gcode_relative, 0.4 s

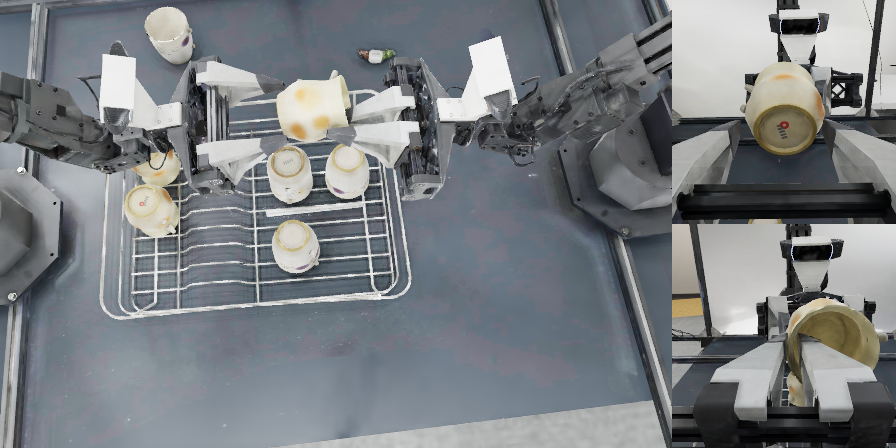R -10 -34 268, 1 98 19, 100 -1 0, 6. L 21 29 253, -2 -98 19, -100 2 0, 61. Camera -298 -9 794, 33 -2 -94, -11 -99 -2

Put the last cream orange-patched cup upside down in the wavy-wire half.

T1 G91 G1 X0.0 Y0.0 Z0.0 A0.0 B0.0 C0.0 S0.0
T2 G91 G1 X-0.2 Y-0.9 Z-0.2 A0.0 B0.0 C0.0 S62.2
